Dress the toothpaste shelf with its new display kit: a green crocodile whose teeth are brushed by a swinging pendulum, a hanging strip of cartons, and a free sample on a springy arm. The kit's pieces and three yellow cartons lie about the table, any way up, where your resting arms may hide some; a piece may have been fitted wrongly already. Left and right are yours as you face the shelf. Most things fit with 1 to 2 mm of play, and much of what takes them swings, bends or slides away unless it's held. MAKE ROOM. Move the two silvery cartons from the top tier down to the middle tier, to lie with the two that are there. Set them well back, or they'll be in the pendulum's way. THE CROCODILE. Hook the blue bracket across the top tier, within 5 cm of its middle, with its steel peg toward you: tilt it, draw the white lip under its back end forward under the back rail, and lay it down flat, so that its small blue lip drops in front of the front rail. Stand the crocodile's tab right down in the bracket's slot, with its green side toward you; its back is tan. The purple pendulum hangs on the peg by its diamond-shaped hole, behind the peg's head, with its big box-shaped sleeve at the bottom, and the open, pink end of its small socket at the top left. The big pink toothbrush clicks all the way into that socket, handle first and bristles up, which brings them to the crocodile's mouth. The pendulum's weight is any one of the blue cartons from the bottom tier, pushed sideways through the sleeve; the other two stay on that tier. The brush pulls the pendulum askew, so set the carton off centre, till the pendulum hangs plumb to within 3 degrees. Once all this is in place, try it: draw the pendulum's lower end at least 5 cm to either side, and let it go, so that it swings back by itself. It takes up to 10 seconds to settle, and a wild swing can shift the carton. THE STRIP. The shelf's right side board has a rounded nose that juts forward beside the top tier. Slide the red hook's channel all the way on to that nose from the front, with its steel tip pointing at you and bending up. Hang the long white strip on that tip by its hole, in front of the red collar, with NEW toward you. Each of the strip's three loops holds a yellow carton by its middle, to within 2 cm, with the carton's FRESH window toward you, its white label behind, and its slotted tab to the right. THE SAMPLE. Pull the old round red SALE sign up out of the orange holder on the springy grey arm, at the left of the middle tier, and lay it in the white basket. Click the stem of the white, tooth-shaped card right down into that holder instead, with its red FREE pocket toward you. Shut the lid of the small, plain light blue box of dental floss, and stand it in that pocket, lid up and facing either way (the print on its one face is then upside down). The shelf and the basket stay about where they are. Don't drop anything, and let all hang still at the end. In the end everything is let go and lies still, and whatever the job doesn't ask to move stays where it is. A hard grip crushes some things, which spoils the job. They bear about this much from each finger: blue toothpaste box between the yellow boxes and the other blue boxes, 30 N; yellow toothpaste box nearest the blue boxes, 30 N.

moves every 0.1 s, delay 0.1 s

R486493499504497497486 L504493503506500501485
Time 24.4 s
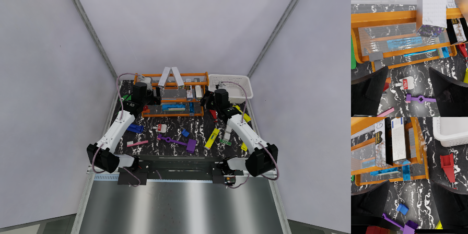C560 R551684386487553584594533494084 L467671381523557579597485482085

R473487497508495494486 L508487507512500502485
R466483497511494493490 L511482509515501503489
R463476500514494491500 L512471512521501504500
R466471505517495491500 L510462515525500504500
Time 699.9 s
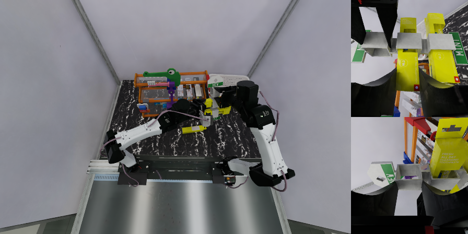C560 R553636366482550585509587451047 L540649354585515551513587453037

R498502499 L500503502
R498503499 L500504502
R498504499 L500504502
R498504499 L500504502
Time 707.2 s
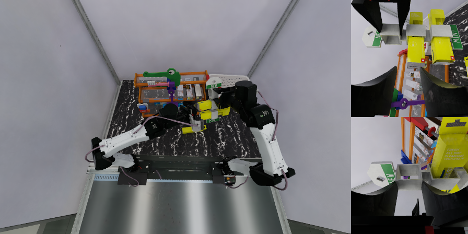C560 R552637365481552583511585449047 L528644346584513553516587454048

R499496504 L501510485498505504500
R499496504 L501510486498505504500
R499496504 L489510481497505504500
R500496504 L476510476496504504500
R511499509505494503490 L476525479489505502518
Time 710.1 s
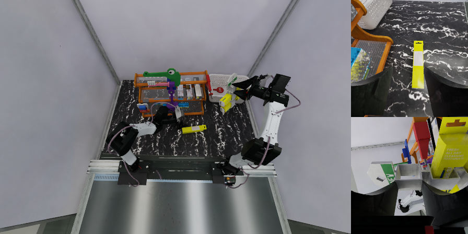C560 R579644382436531570524595480047 L518708360593529524523508403066

R489491487499493507490 L504522480495508500500
R489492487499493507490 L504520480495507500500
R490492488499494506490 L503521479494507501500
R491492489499494506490 L502525479493507502500
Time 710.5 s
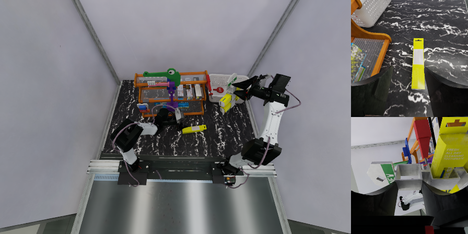C560 R579644381435531569524595480047 L518713360593527524522508403066

R491493489499494506490 L502523479492507503500
R491492489500494506490 L502522478492507503500
R491493490500494505490 L502522478492507503500
R492493490500495505490 L501524478492507503500
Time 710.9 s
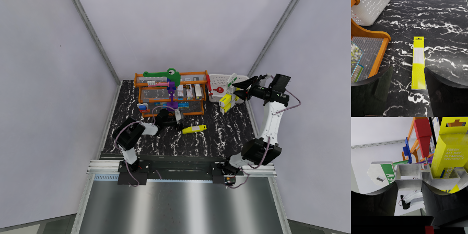C560 R579644381435531569524595480047 L518715360593527524522508403066

R492493490500495505490 L501526477491507504500
R492493490500495505490 L501523477491507504500
R492493490500495505490 L501519478492508503500
R492493490500495505490 L501517478492507503500
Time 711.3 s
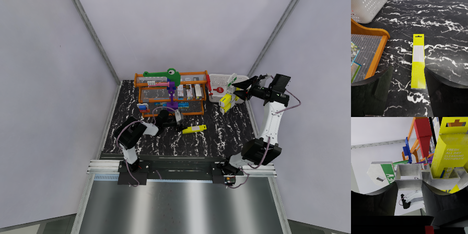C560 R579644381434531569524595480047 L518718360593528524522508403066

R492493490500495505490 L501517478492507503500
R492494491499495505490 L501517478492507503500
R494495492499496504490 L501517478492507503500
R495497494499498503490 L501517478492507503500
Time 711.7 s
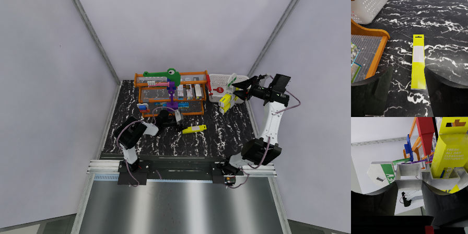C560 R578643380432529567522596481047 L518717360593527523522508403066

R497497495 L501517478492507504500
R497497496 L500518477492507504500
R498498496 L500517477492507504500
R497498496 L501517478492507504500
R497498496 L501517478492507504500
R497498496 L501517478492507504500
R498498496 L501517478492507504500
R498498497 L501517478492507504500
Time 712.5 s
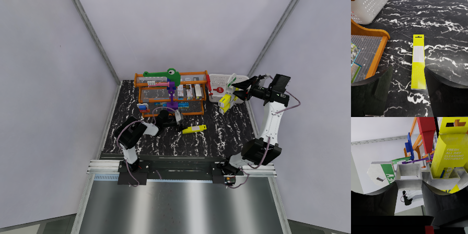C560 R577642379431528567521596481047 L518718360593527523522508403066

R498498497 L500517479492506504500
R498499498 L499515484493505503500
R498499498 L500510488495503502500
R498499498 L502506492497503501500
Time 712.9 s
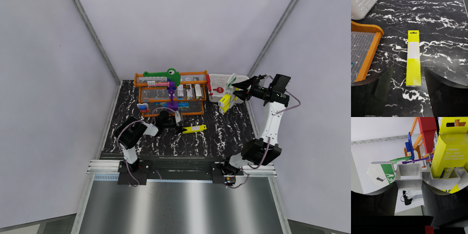C560 R577642379431528567521596481047 L518720357594530519519504402066

R499499498 L501505493497502501500
R499499498 L502504494497502501500
R499499498 L502504494497501501500
R498499498 L502504495497501501500
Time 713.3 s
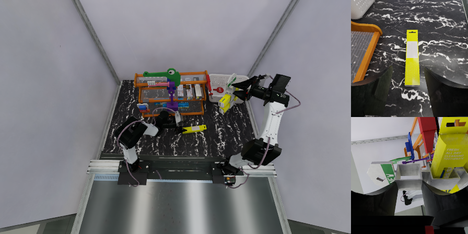C560 R577642379431528567521596481047 L518721357594530518518503402066

R498500498 L501504495498501501500
R499500498 L501504495
R499500498 L501504495
L501504495
L501504495
L501504495
L501503496
L501502497
L501501498
R500503501
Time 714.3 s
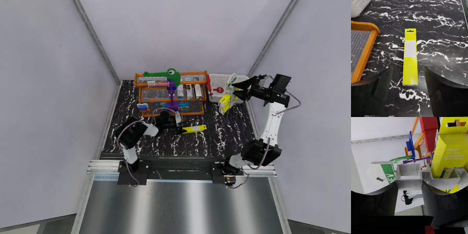C560 R577641378431528566521596482047 L518721356594531517517502401066

R500503501
R500502501
hold
R501502501
R501502501
R501502501
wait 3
L505511500501501499500
L510520500502501498500
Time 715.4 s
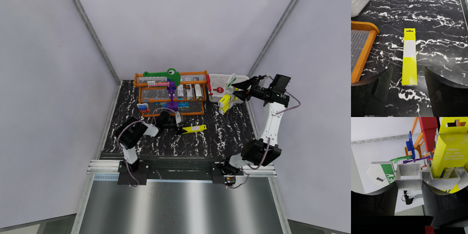C560 R577642378430528566520596481047 L518722355594531516517502401066

L510520500503501497500
L508515502503500497500
L506503506505499496500
L506499508506498495500
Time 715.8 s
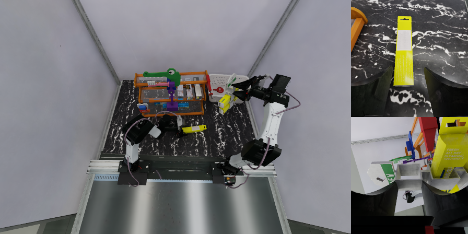C560 R577642378430528566520596481047 L520732353593534513515498401066

L505501507505499496500
L504502507504499497500
L503501507504498498500
L503499507504498498500
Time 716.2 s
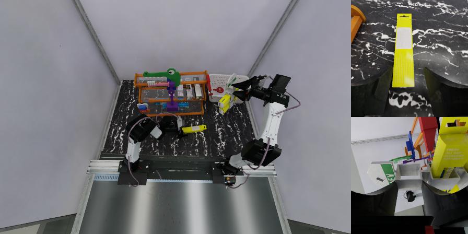C560 R577642378430528566520596481047 L520735353594533513514498401066

L503500507504498497500
L502501507504498498500
L502500507504498498500
L501498507503498498500
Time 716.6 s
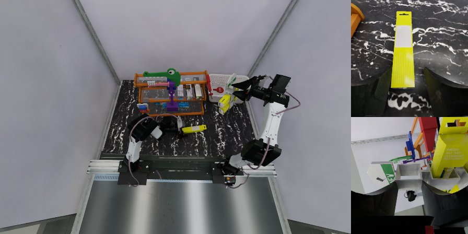C560 R577642378430528566520596481047 L521737353594532513514499401066

L501498506503498499500
L501498506502498499500
L501498506
L501498506
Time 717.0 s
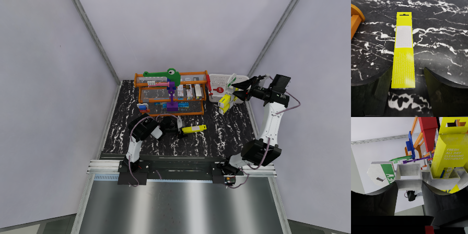C560 R577642378430528566520596481047 L521737353594531513514500401066

L500498506
L501498506
L501498506
L501498506
L501498506
L501498506
L500498506
L500498505
L500498505
L500498505
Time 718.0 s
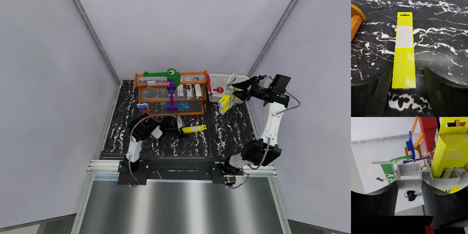C560 R577642378430528566520596481047 L521737353594531514515500401066

L500498504
L500498504
L500498504
L500498504
L500498504
L500498504
L500498503
L501498503
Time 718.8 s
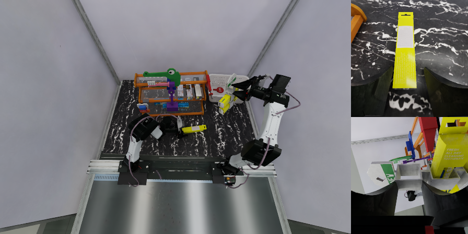C560 R577642378430528566520596481047 L521737354594531515515500401066

L501498502
L501498502
L501498502501500500491
L501498502501500500491
L501498502501500500482
L501498502501500499482
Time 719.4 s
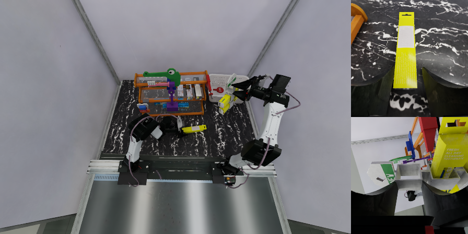C560 R577642378430528566520596481047 L521737354594531515516501401056

L501498501501500499482
L501498501501500499482
L501498500501501500482
L501498500500501500482
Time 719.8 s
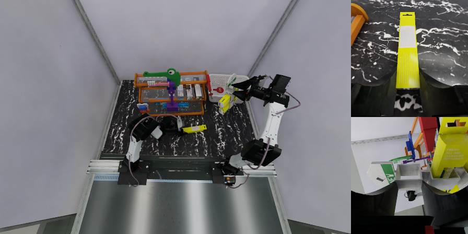C560 R577642378430528566520596481047 L521737354594531516516501401037

L501498500500501500491
L501498500500501500491
L501498500500501500491
L501498500
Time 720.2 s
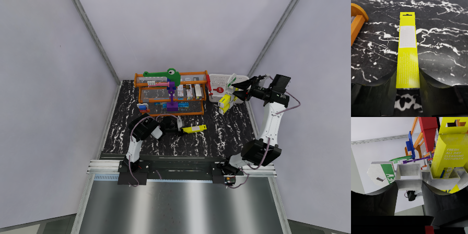C560 R577642378430528566520596481047 L521737354594531516516501401037

L501498500
L501498500
L501498500
L501498499
L500498499
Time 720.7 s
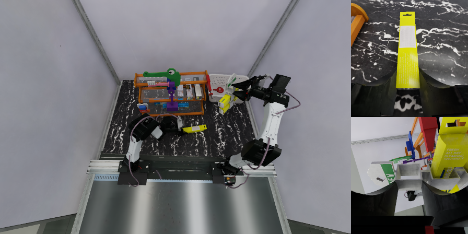C560 R577642378430528566520596481047 L521737354594531516516501401037

L500498499
L500498499
L501498498
L501498498
L501498498
L500498499
L500498499
hold
L500498499
L500498499
L500498499
L500498498
L501498498
L500498498
L500499499
hold
L500498498
L500498498
L499484497
L498469497499501501490
L497457496498501501490
L499447498498500498490
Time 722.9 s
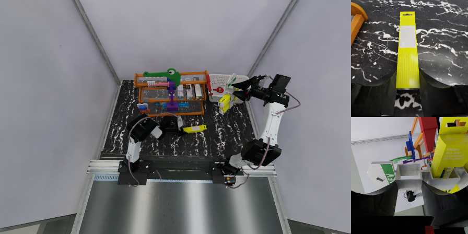C560 R577642378430528566520596481047 L520734354593533515516499401037

L500446500498499496490
L500453501496499496490
L500458499488498494490
L500457496481497492490
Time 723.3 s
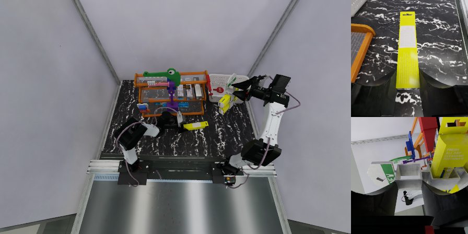C560 R577642378430528566520596481047 L521718353594531514516497401037

L499456495476496490490
L500453494474496489490
R499500500501499499490 L500451493474496488490
R498500500503499497490 L501449493473496487490
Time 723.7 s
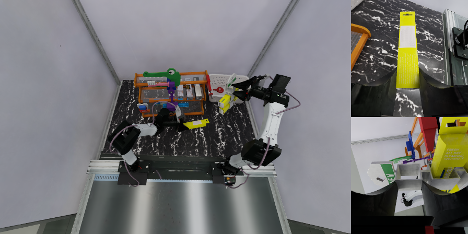C560 R577642378430528566520596481047 L520708351595528511519475405037

R498500500504499496490 L501449493473496487490
R499500500504500496490 L501449494473496487490
R499500500505500495490 L501448494473496487490
R499500500505501495490 L500447494473496487490
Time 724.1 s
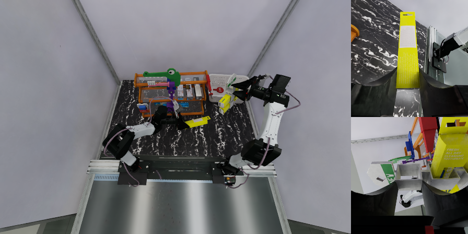C560 R577642378430528566521596482047 L520697348597522508519449416037

R498500499505501495490 L500446493473496487490
R497499498505501495490 L501446492474496487490
R497496497505500495490 L501446493474496487490
R496494496505500495490 L501446493474496487490
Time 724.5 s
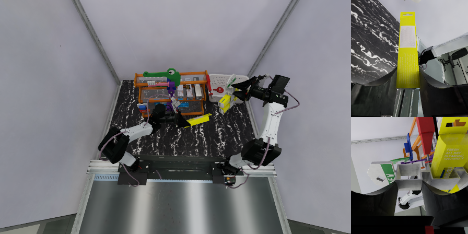C560 R577644379431528567523596483047 L520686345599516506516427434037

R496493495505500496490 L501446494473496487490
R496493495504500496490 L501446494473495487490
R496493495504500497490 L501446495473494487490
R496493495504500497490 L501446495473494487490
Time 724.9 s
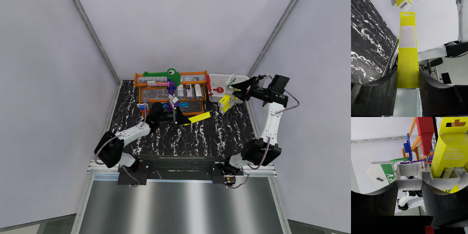C560 R577644380431528567524596484047 L519674343599509506511411456037

R496492495504500497490 L502446495474493487490
R496492495504500497490 L502446496473493487490
R496492495504500497490 L501446497473492487490
R496492495504500497490 L501446497473492487490
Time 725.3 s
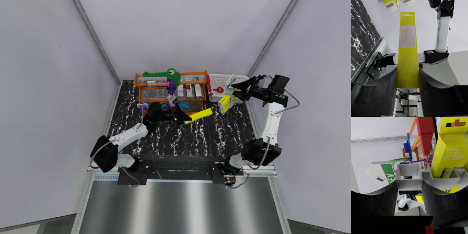C560 R577644380432528567524596484047 L520663339600503507504402482037

R496492495504500497490 L500447498473492487490
R497493495504500497490 L500447499473492487490
R497493496504500497490 L506454505477492488490
R499495497503500498490 L511461511481492489490
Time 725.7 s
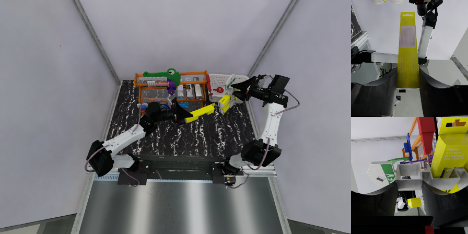C560 R576643379432528568525596486047 L520651336599498511497400509037

R500498500 L521472519489493491490
L527482524494494493490
L524490524497494495490
L522492521499495496490
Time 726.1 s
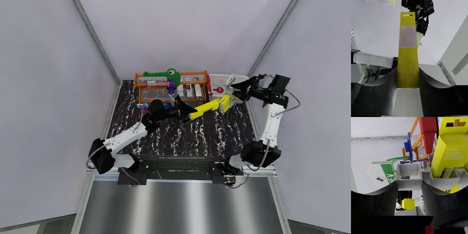C560 R576642378432528568526596487047 L526646338599496514493403522037

L517486517502495494490
L517480515504496493490
L513483512504496494490
L512485511504496494490
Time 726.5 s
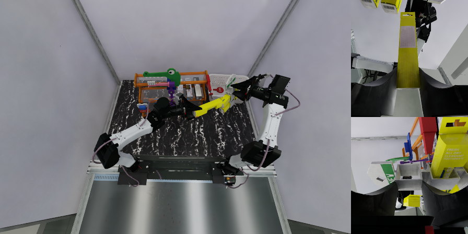C560 R576642378432528568526596487047 L531647342599497515494403525037

L510484510504496494490
L511483511504496493490
L511484511504496493490
L511485511504496494490
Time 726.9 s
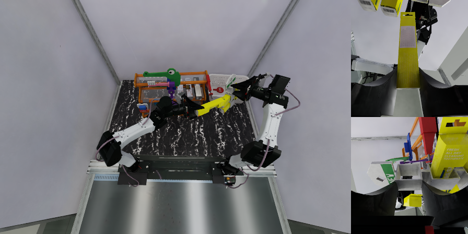C560 R576642378432528568526596487047 L534647344599498515494403525037

L511484510504496493490
L509482509505497493490
L506482507505497493490
L504483507505497493490
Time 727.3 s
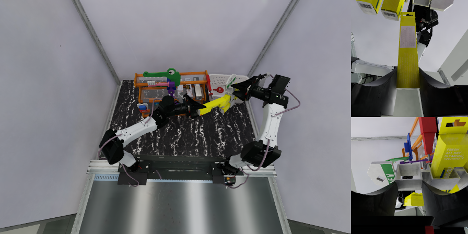C560 R576642378432528568526596487047 L536648345599498515494403525037

L503482505505497493490
L502482505505497493490
L502482505505497493490
L502482505505497493490
L502482505505497493490
L502482505505497493490
L502483505505497493490
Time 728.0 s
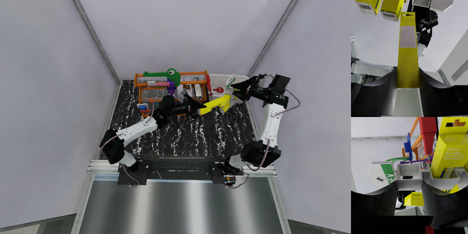C560 R576642378432528568526596487047 L537647345599497516494403525037

L501486503504497495490
L501491502502498496490
L500494501501499497490
L500495500
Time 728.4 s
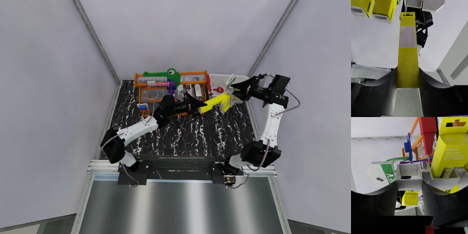C560 R576642378432528568526596487047 L537645346598494518490403522037

L500496500
L500497500
L500497500
L501497500
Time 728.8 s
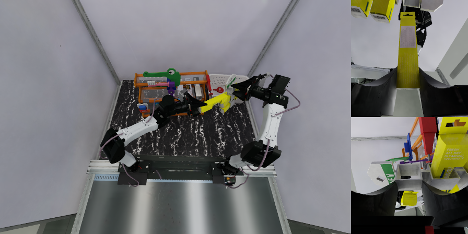C560 R576642378432528568526596487047 L537644346598493518489403522037

L501498500
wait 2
R498499496
R496498493
R494497490
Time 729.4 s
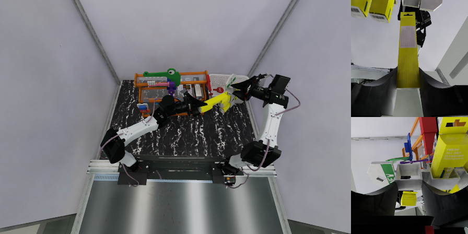C560 R576642378432528568527596488047 L537644346598492518488403522037

R492497487
R491498485499501500490
R491501486
R488507484496501502490
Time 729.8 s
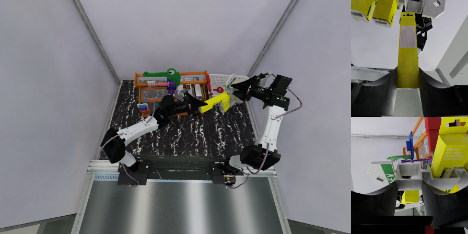C560 R574638375433526569529595492047 L537644346598491518487403521037

R485513483494501503490
R487517485493501504490
R490514489494501503490
R493512494495501503490
